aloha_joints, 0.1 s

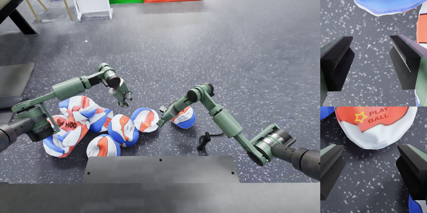R joints 131 -97 -107 -66 27 78 -24, 564 -5 166, 21 38 -90, 86 -51 -1, 53. L joints 38 83 -38 -59 -44 72 65, 695 202 165, 21 -13 -97, -86 46 -24, 36. Torso joints 60. Base. Camera 107 2 927, 59 0 -81, 0 -100 0
[0.656, 1.454, -0.657, -1.033, -0.764, 1.251, 1.138, 0.48, 2.294, -1.691, -1.867, -1.157, 0.466, 1.363, -0.415, 0.71, 0.060, 0.000, 0.000, 0.000]

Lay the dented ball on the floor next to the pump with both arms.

[0.670, 1.486, -0.640, -0.955, -0.751, 1.189, 1.157, 0.49, 2.282, -1.699, -1.879, -1.061, 0.466, 1.262, -0.451, 0.72, 0.060, 0.000, 0.000, 0.000]
